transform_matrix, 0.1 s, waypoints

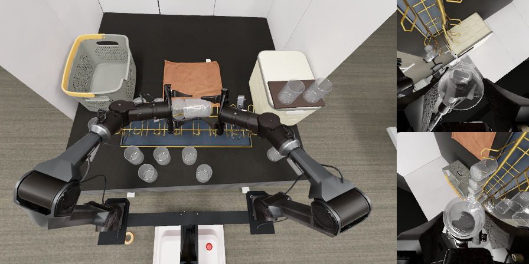R 330 -64 305, 51 78 -35, -61 4 -79, 67. L 327 -7 312, 24 -93 -29, 81 3 58, 74. Camera 0 0 850, 40 -6 -92, -5 -100 4
right matrix: 0.606 -0.608 0.513 0.330 -0.621 0.041 0.782 -0.064 -0.497 -0.793 -0.353 0.305; gripper: 0.067
left matrix: 0.528 0.815 0.239 0.327 0.372 0.032 -0.928 -0.007 -0.764 0.579 -0.286 0.312; gripper: 0.074

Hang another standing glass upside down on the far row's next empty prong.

right matrix: 0.610 -0.601 0.516 0.333 -0.624 0.037 0.781 -0.064 -0.489 -0.798 -0.352 0.305; gripper: 0.056
left matrix: 0.520 0.819 0.241 0.327 0.379 0.031 -0.925 -0.007 -0.765 0.572 -0.295 0.312; gripper: 0.092
